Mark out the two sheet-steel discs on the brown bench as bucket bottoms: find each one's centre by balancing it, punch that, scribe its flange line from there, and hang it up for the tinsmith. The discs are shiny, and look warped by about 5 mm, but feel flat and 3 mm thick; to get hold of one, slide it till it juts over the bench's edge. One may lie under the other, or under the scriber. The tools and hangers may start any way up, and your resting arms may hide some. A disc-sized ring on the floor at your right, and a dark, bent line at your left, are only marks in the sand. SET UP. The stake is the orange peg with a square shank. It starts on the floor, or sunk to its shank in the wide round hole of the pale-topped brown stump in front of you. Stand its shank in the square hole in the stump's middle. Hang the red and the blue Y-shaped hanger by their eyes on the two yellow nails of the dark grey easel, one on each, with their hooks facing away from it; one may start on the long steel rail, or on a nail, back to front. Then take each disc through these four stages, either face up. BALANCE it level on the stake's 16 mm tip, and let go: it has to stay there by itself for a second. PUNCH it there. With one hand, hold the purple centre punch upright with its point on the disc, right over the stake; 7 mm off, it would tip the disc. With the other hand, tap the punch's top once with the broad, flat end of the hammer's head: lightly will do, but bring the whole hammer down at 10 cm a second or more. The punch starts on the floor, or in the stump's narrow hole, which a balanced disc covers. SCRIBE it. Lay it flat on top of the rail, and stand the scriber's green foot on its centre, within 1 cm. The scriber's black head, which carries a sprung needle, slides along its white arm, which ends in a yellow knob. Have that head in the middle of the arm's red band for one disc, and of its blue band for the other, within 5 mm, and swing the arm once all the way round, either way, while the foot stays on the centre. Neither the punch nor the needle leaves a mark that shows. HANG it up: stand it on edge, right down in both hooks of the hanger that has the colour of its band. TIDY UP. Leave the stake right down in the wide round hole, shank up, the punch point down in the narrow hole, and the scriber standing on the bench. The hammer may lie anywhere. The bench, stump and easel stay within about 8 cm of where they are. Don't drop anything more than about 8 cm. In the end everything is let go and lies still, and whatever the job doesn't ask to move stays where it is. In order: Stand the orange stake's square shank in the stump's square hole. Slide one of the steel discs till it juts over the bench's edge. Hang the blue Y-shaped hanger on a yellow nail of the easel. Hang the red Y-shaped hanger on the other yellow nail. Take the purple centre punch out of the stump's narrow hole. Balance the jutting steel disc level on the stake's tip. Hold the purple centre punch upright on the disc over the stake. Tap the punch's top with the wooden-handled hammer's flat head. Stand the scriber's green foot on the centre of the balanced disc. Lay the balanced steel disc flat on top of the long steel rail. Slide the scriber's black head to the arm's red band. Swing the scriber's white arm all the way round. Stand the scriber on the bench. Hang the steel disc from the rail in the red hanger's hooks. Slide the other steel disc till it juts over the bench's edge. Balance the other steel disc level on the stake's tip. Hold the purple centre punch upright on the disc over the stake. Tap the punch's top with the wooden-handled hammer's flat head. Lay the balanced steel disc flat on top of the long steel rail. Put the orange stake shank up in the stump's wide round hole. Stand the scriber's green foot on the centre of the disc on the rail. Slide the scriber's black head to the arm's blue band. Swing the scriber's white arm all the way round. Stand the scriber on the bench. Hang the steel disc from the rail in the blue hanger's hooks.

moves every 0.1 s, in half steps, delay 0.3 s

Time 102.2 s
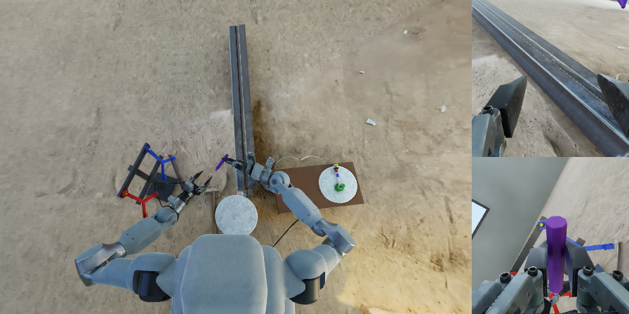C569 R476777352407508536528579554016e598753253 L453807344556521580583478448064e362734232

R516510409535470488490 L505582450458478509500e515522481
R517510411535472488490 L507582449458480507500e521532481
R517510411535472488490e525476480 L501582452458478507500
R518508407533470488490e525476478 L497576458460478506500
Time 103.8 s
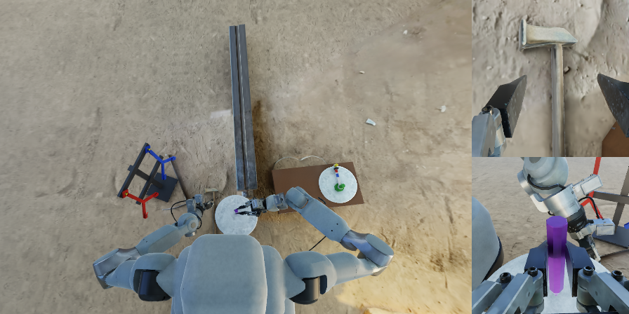C569 R491790291408534482481499598016e618731242 L450851320519583553596474506064e372748229

R500504496
R498502496
hold
hold
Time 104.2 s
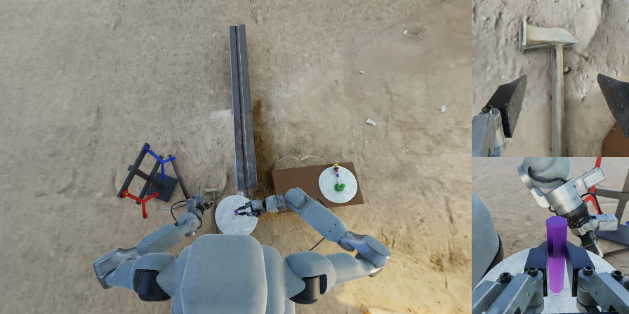C569 R491791291408534483481500598016e617733242 L450851320519583553596474506064e372748229

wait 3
L504512496500500500469
L508524494500500500469
L515552485500498500478
L520574475500498500493
L522582473
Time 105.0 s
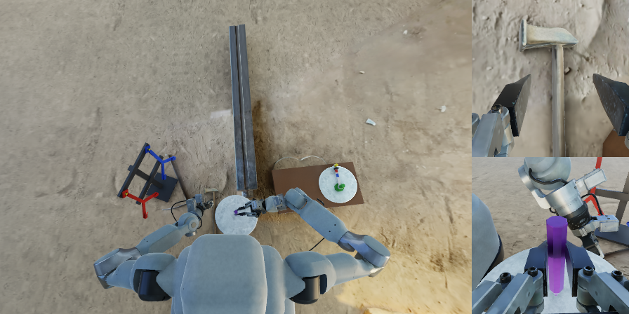C569 R490792291408534482481500598016e617733242 L450852320518582553596474507039e374750229

L516580475
L510558493
L504538506e526522500
L501518512e518514499
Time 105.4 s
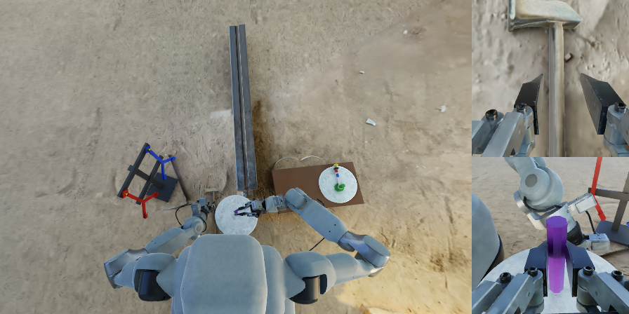C569 R490792291408534482481500598016e617733242 L455866317518582554596474508033e380756228

L500510506
L500508498
hold
hold
